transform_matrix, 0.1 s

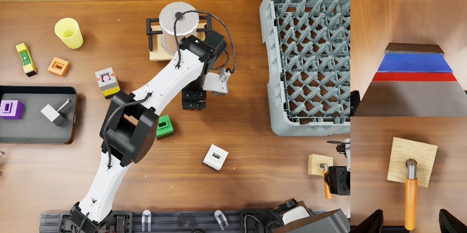R 110 -401 100, 19 1 -98, -1 -100 -1, 54. L 371 -25 58, -1 2 -100, -100 -2 1, 91. Camera 33 24 898, 30 0 -95, -1 -100 -1
right matrix: 0.981 -0.008 0.194 0.110 -0.010 -1.000 0.005 -0.401 0.194 -0.007 -0.981 0.100; gripper: 0.054
left matrix: 0.021 -1.000 -0.010 0.371 -1.000 -0.021 0.017 -0.025 -0.017 0.010 -1.000 0.058; gripper: 0.091

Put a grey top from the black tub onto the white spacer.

right matrix: 0.981 -0.008 0.194 0.110 -0.009 -1.000 0.005 -0.401 0.194 -0.006 -0.981 0.100
left matrix: 0.013 -1.000 0.007 0.370 -1.000 -0.013 -0.003 -0.030 0.003 -0.007 -1.000 0.070; gripper: 0.092
